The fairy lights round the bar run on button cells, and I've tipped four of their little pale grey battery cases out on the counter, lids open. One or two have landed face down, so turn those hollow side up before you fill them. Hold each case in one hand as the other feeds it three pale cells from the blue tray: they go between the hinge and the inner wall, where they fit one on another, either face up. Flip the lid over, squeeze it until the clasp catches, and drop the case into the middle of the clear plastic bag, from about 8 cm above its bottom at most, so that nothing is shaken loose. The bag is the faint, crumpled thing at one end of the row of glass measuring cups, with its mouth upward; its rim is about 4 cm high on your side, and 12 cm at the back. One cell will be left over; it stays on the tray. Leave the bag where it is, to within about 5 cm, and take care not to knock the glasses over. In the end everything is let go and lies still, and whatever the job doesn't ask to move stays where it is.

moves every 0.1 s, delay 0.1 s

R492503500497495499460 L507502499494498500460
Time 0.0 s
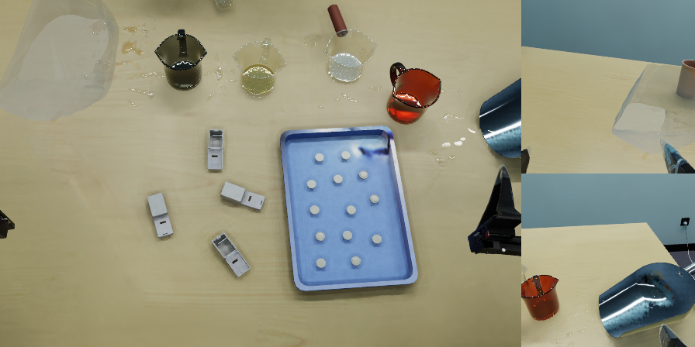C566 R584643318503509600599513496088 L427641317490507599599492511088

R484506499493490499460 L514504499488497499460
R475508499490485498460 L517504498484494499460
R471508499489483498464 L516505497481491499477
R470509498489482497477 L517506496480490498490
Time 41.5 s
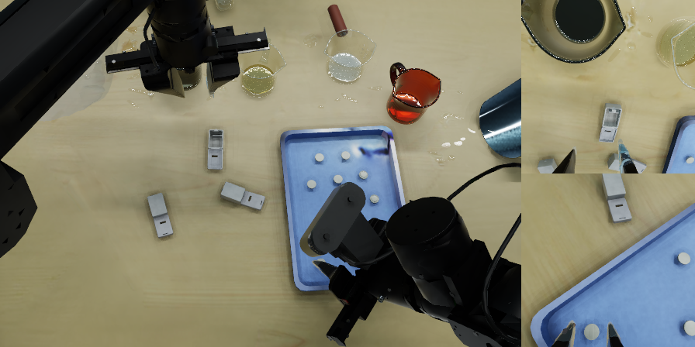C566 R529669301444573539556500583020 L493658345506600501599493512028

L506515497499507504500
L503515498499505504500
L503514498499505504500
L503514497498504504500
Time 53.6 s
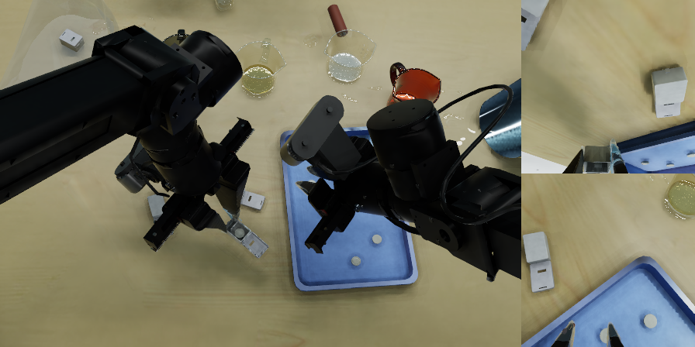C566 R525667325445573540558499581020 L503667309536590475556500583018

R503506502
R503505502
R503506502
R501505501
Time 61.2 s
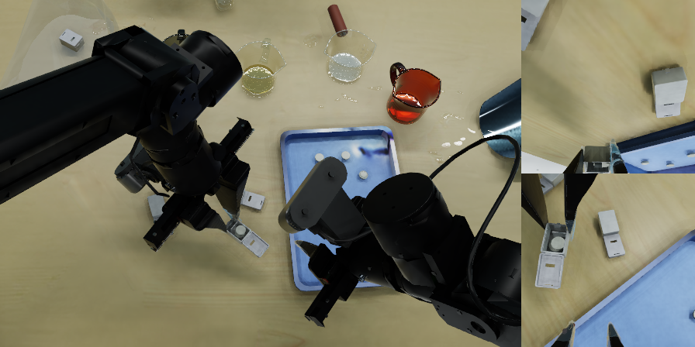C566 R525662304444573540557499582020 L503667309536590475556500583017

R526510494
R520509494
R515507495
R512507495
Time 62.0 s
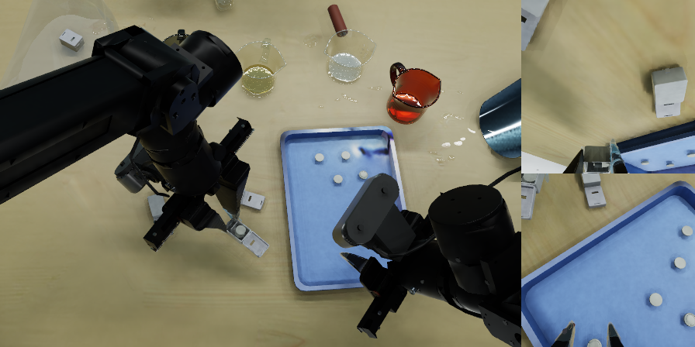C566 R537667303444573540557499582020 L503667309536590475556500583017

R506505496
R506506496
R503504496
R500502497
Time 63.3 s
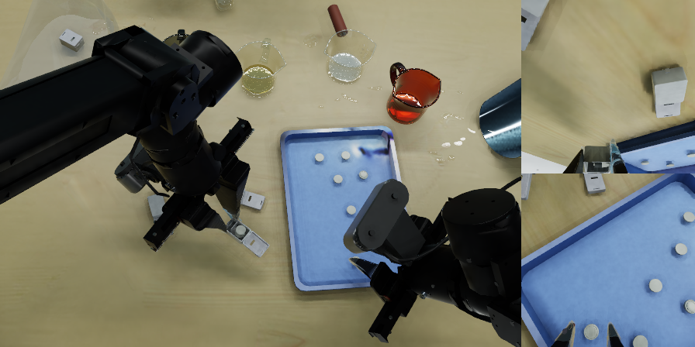C566 R539669302444573539556500583020 L503667309536590475556500583017

R501508499
R502515498
R501516499
R499511502
R499504503
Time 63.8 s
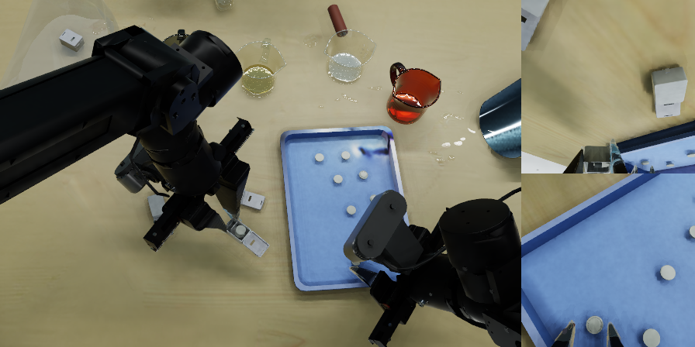C566 R540674301444574538557500583020 L503667309536590475556500583017

R500503501
R501503499500500499487
R501502499500500499487
R501502500500501499494
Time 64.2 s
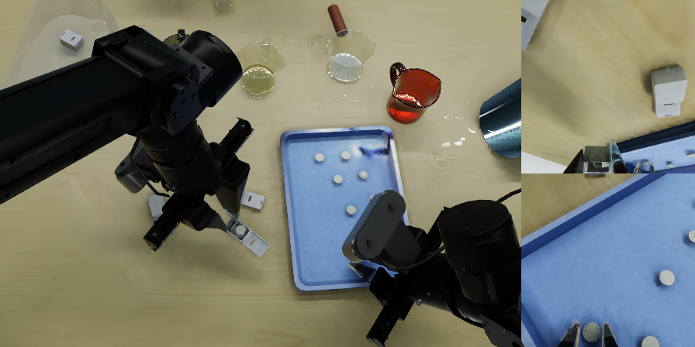C566 R540674302443572539557500582010 L503667309536590475556500583017

R501502499
R501502499
R501502499
R499488499
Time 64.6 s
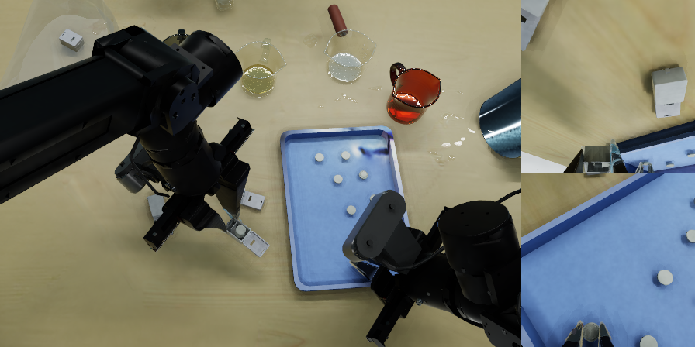C566 R540674302443572540557499582010 L503667309536590475556500583017

R497475500
R484464503
R472461506
R465472506
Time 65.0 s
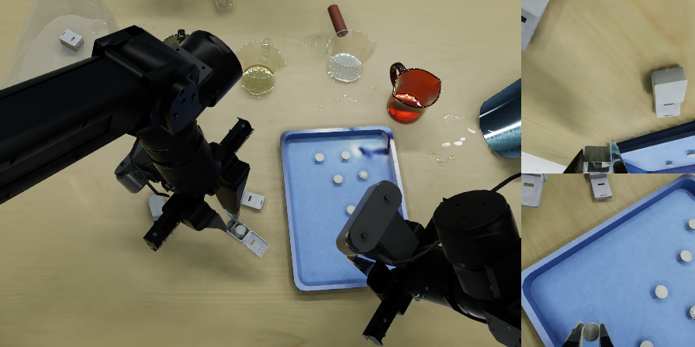C566 R534664301444573538555499583010 L503667309536590475556500583017

R464483508
R468490508
R469489510502503502500
R471490510502502503500
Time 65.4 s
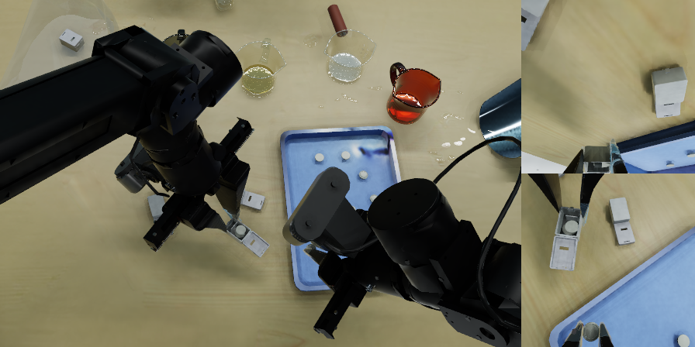C566 R524662302446575537555499583010 L503667309536590475556500583017

R475491509502502503500
R479492508503502503500
R482492507503502503500
R488492507502501503500
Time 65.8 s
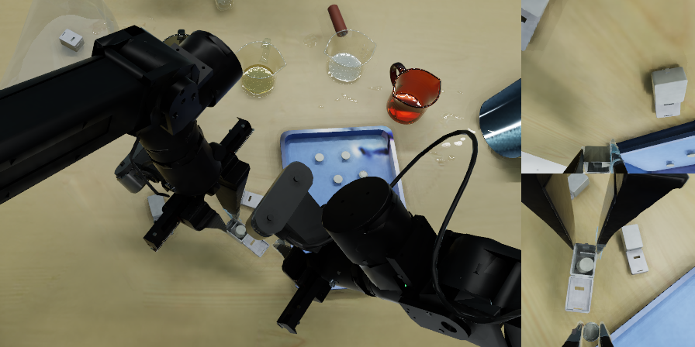C566 R515662303446575537556499583010 L503667309536590475556500583017

R489491507502501503500
R489492506502501503500
R488492505502501502500
R488492506502501502500
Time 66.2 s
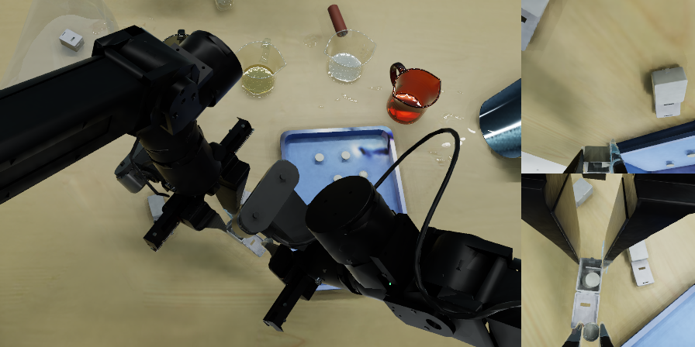C566 R512662303446575537556499583010 L503667309536590475556500583017

R489493506502501503500
R491494505502501503500
R493492505502501503500
R494492505502501502500
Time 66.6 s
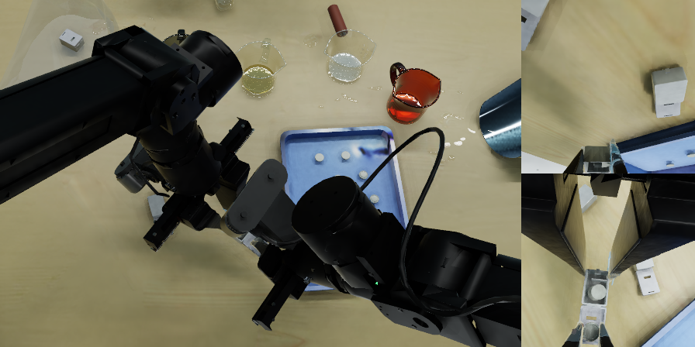C566 R510662303446575537556499583010 L503667309536590475556500583017

R495492505502501502500
R497493504502501502500
R497493504502501502500
R497493504501501502500
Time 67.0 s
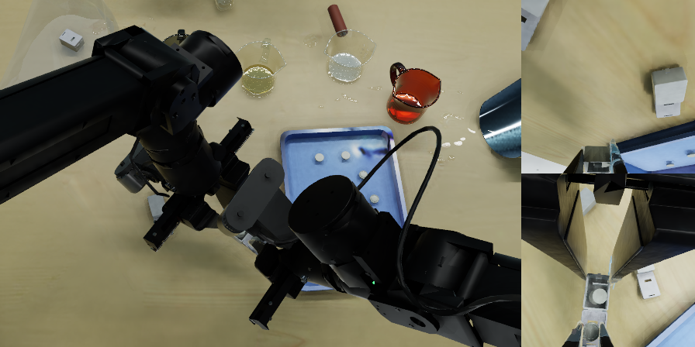C566 R510662304446575538556499583010 L503667309536590475556500583017

R497493504
R498496502
R500498501
hold
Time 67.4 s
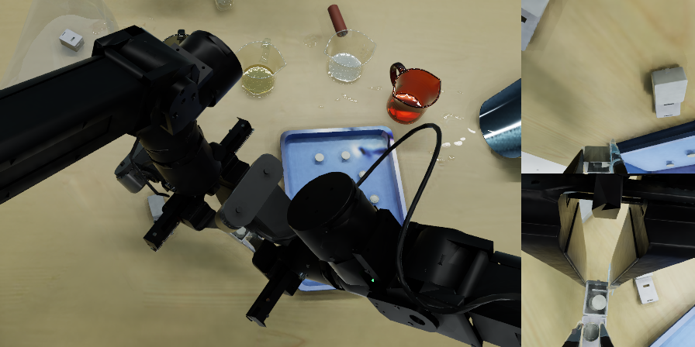C566 R509660304445574538556499583010 L503667309536590475556500583017

hold
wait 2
R495504505
R490507510
R490509510
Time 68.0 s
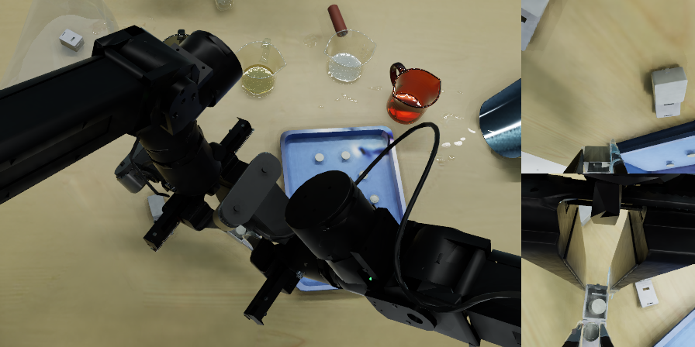C566 R507661306445574539557499582010 L503667309536590475556500583017

R493509506
R496506502
R498503500
R499502500500500500505
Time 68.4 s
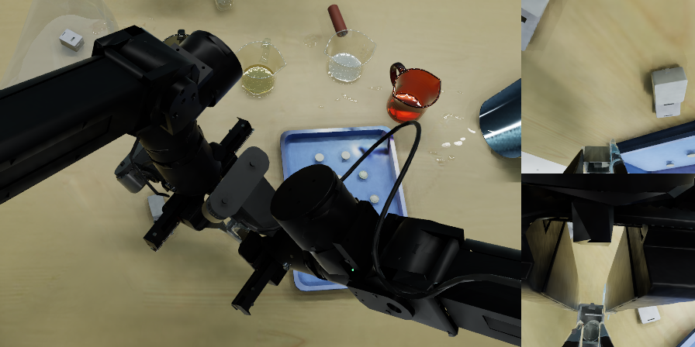C566 R505663308444573539557499582010 L503667309536590475556500583017

R500502499500500500505
R500502499
R501502500
hold
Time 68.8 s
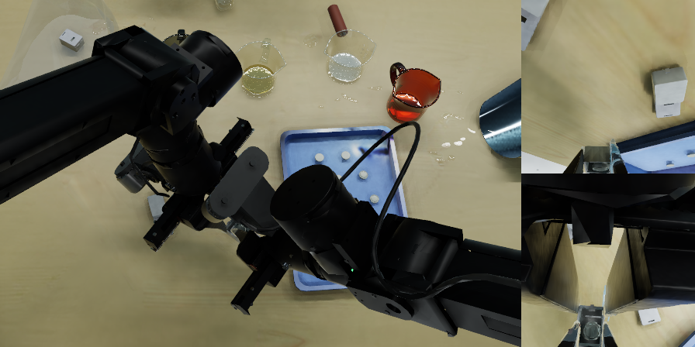C566 R505663308444573539557499582014 L503667309536590475556500583017

hold
R508493493
R516485487
R513487490
R506497495
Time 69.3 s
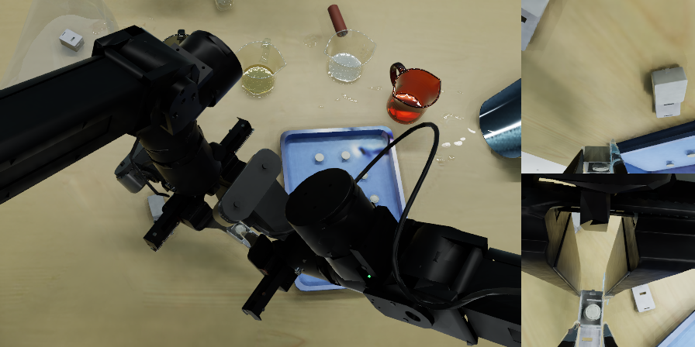C566 R508659306443572540557499582014 L503667309536590475556500583017

R503503498
R502502498
R501501499
hold
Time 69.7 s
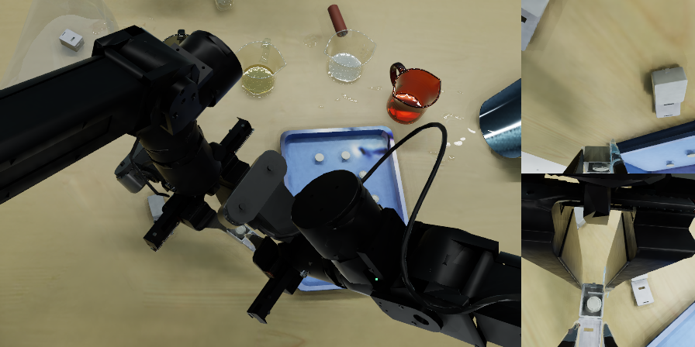C566 R509659305444573539557499582014 L503667309536590475556500583017

hold
hold
hold
hold
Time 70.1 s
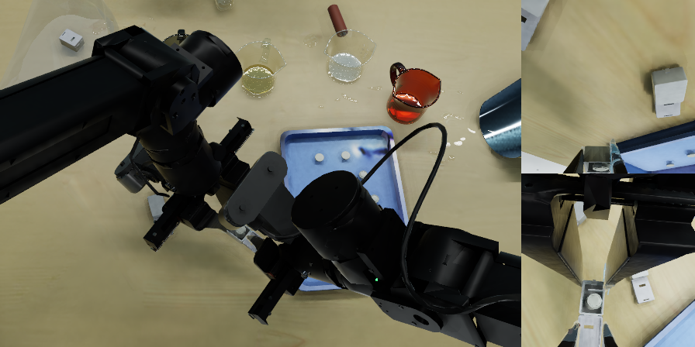C566 R510660305444573539557499582014 L503667309536590475556500583017

R508504493502500503487
R517508486505500506487
R517520486507500510495
R510527492509500512500
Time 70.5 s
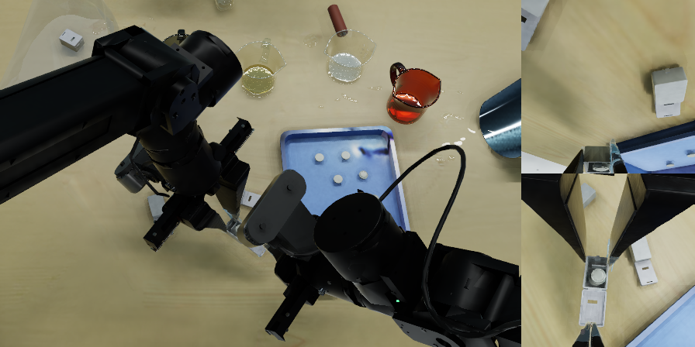C566 R515664300441569541557499582000 L503667309536590475556500583017

R502517498507500509500
R492504507505500507500
R485501512504500505500
R490502508502500503500 L500505500
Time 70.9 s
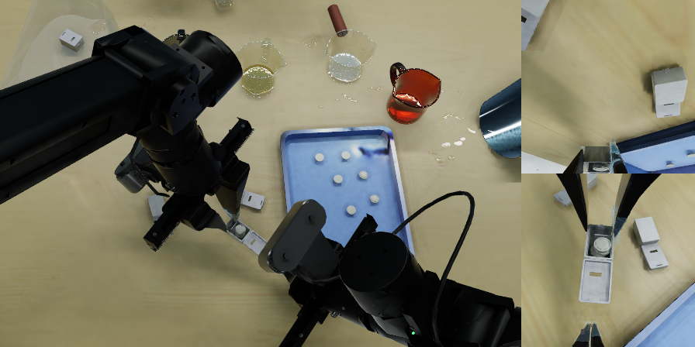C566 R515671300436563545557499582000 L503667309536590475556500583017

R494496505502500502500 L500511500
R495494505 L501516501
R495497505 L501519501
R494498506 L501517501
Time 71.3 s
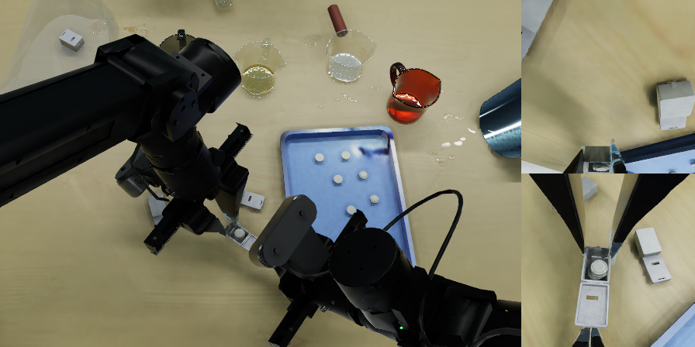C566 R513670302435561545557499582000 L503671309536590475556500583017

R492498507 L501515501
R489497509 L501511501
R487497510 L501508500
R486497512 L501504501
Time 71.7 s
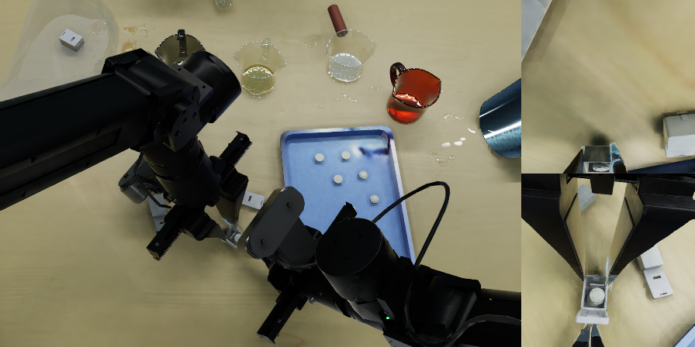C566 R509670304435562545557499582000 L503675309536590476556500583017

R487497512 L501503500
R491498508 L500502500
R493498506 L500502500
R493498506 L501502500
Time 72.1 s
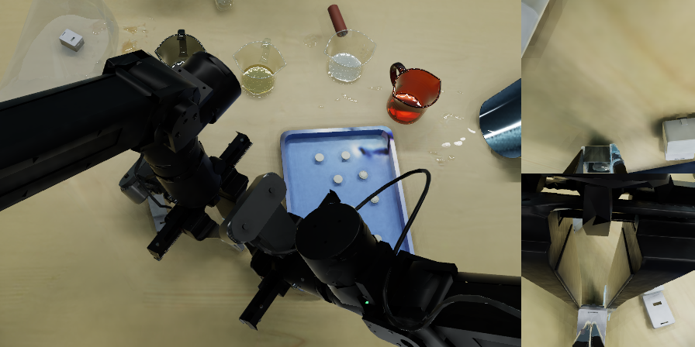C566 R506670307436561546557499582000 L503675309536590476556500583017

R494499504
R496500502
R498502501 L501501500499500500514
R499503502 L501501500499500500507
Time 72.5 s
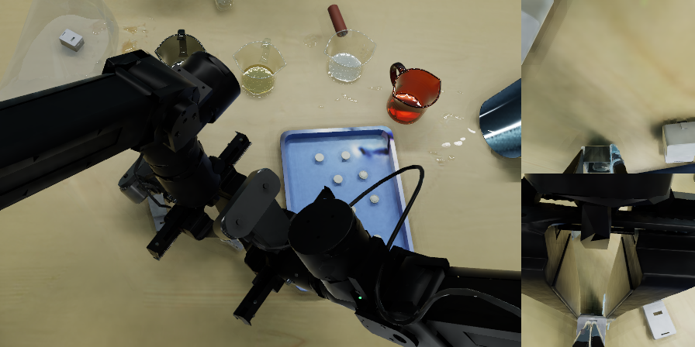C566 R504670308435561546557499582000 L503675309536590475556501583020

R499505501
R499506500 L499501500
R500506500
R501506500
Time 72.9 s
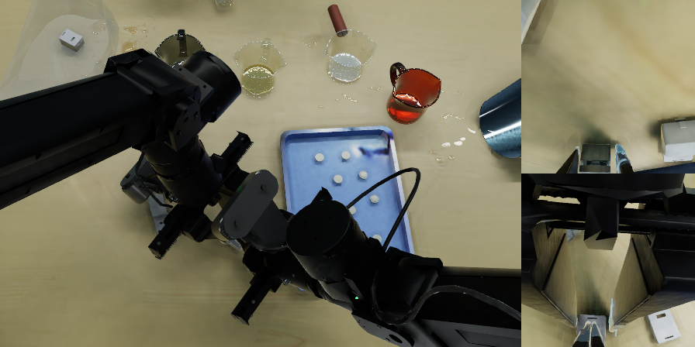C566 R503671309435560546558500582000 L503675309536590475556500583024

R502506499
R503505498
R503505497
R503505498
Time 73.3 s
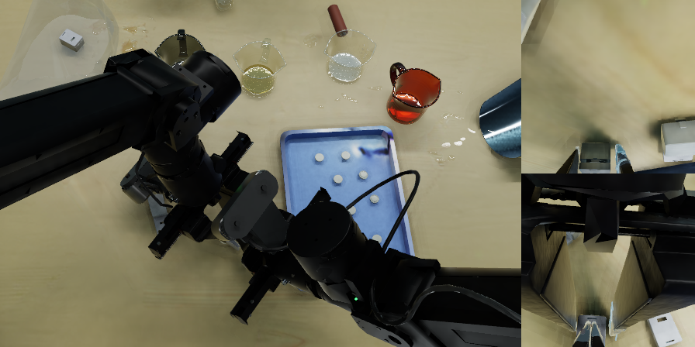C566 R503672309434559547558500582000 L503675309536590475556500583024

R503506498
R503506498
R502505498
R502504498
R502504498
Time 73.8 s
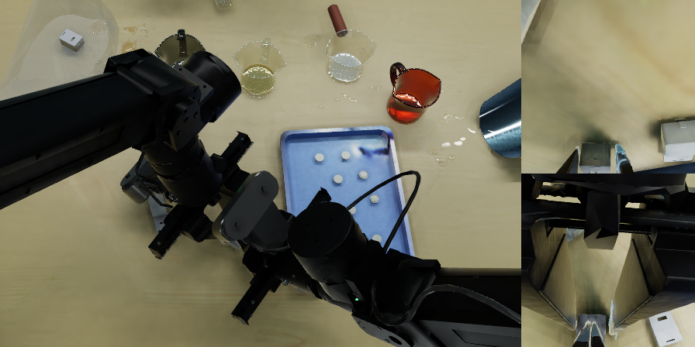C566 R503672309434559546557499582000 L503675309536590475556500583024

R502504498
R502503498
R502503498
R502503498
R501503498
R501503499
R502503499
R501503499
R501503499
R501502499
R501502499
R501502499
R501502499
R501502499
R501502499
R501502500
R501502500
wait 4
L500500500500500500485
L500500500500500500485
L500500501500500500491
L501500501500500500492
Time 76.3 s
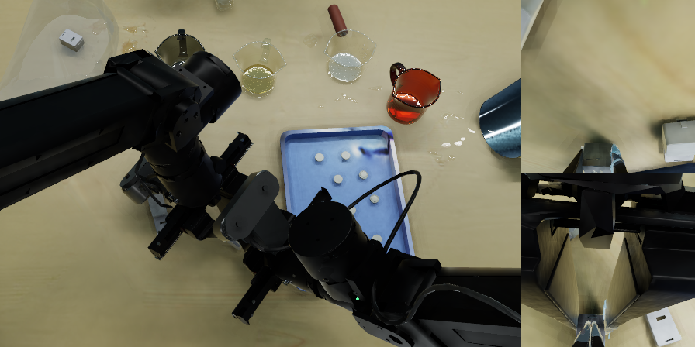C566 R503672309434559546557499582000 L503675309536590475556500583018

L500500500500500500492
hold
R501496499
R502490498
R508482493 L496488503502498500490
R513474490 L493475506504496501490
R512470491503500504500 L485467511506494501490
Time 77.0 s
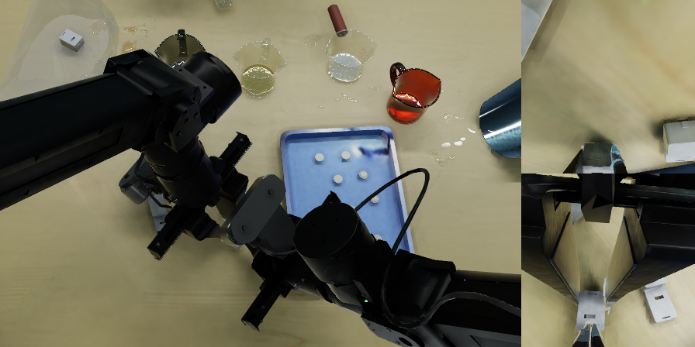C566 R508672306438565544557499582000 L502675309534591476555501583018

R506465496505501507500 L485462515507493499490
R503467498506501508500 L483465516507492499490
R505470504505501507520 L479474518507493499490
R508472510505501506520 L475482520507493498490
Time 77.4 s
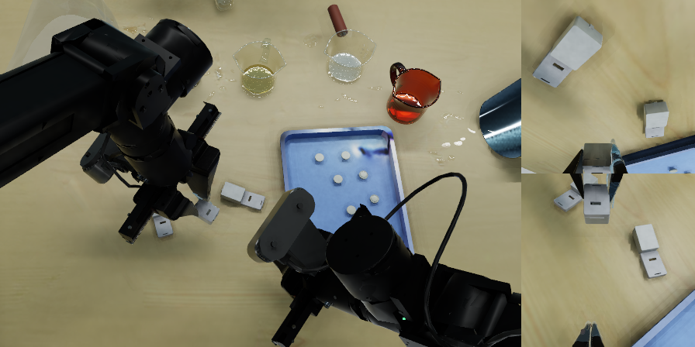C566 R516667300439567542556499583005 L492664314531594488546496588018

R509472514505501506515 L472487522507494498490
R514471514505500506500 L473488522507495498490
R521469516504499505500 L473488523508496499490
R525468516504499504500 L473488522508496499490
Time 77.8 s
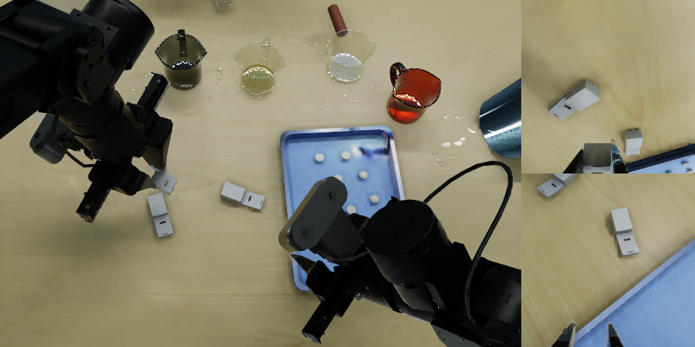C566 R526664303441570541558501581020 L479661322528596497538491592018

R511472513505498504500 L485490515506498498490
R512472514506498504500 L485490515505498498490
R519470516506498504500 L481489518506498498490
R526467519506499503500 L473488523508496499490
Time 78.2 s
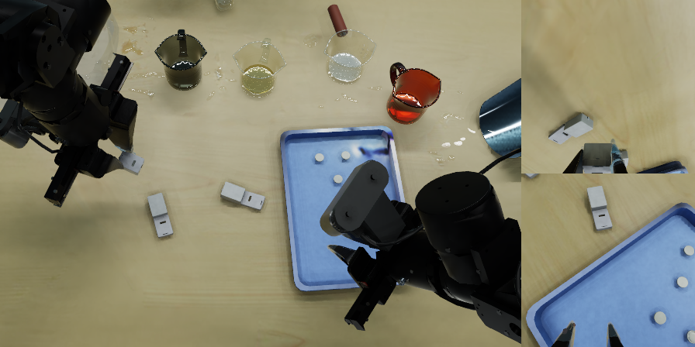C566 R534661304443573538558503581020 L471661326526597502534489593018

R513472515507497503500 L484489517507498498490
R515477515507497502500 L485488519507498498490
R522479518507498502500 L481487523508497499490
R530479521508499501500 L474487527509496499490
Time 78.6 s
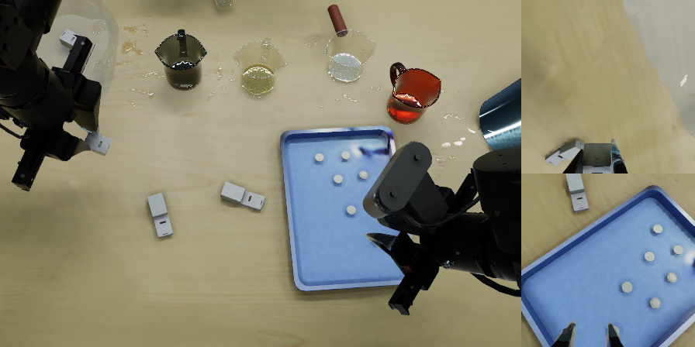C566 R546658307445575536559505581020 L460659333522597510528484595018

R523482519508497501500 L476489531509496501490
R516484517509496501500 L481490537510496501490
R513486517509497501500 L485490539510496501490
R507485517510498501500 L492491542510496501490
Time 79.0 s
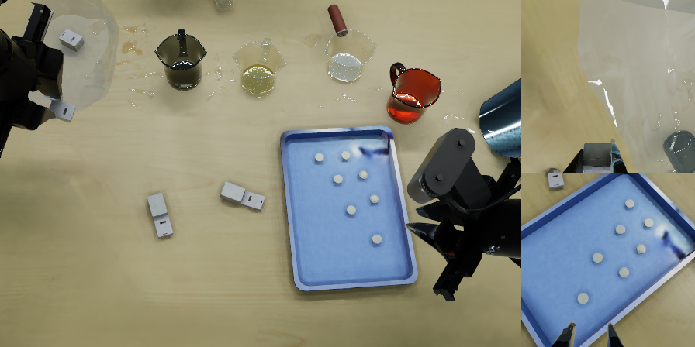C566 R555658309445577533558507581020 L450658343516597518523478595018

R500484516510498501500 L499492545510496501490
R497483516511498502500 L504492546510496501490
R497483516511499502500 L504492531507497500490
R497483516510499502500 L505494527506498499490
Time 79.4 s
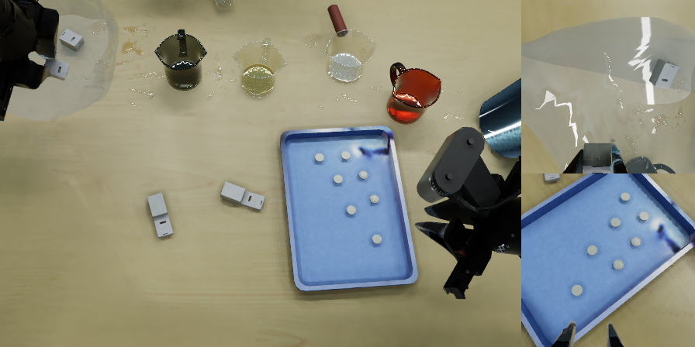C566 R556658309445577533558506582020 L448658356510596526519473594018

R497483516510499501500 L505497526506498499490
R498487514509499501500 L506498528506498500490
R499492509506500501500 L506496525506498499490
R499495505503500501500 L506494519506499498490
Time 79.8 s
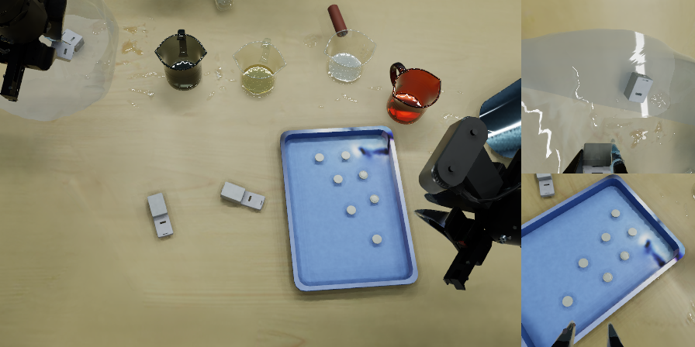C566 R555655312444574538557501582020 L449660363507596528517471594018

R499498502 L505496515505500498490
L505497514504501498490
L505498514504501497490
L504497513504501497490
